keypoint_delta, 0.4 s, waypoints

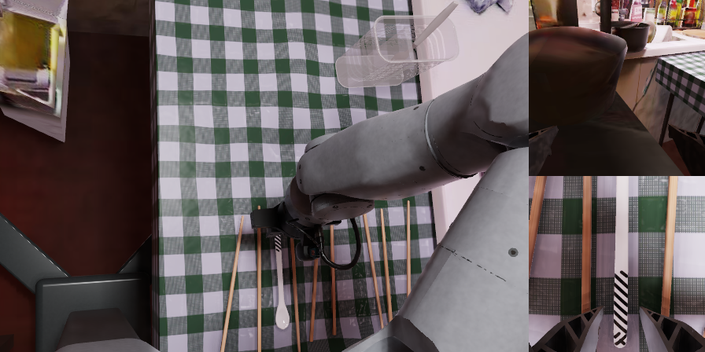R 303 841 49, 2 97 -23, -100 0 -6, 26. L -389 679 68, 31 30 90, 95 -3 -32, 83. Camera 857, 31 94 16, 95 -31 0

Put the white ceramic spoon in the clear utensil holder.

R500503500475499498526499501
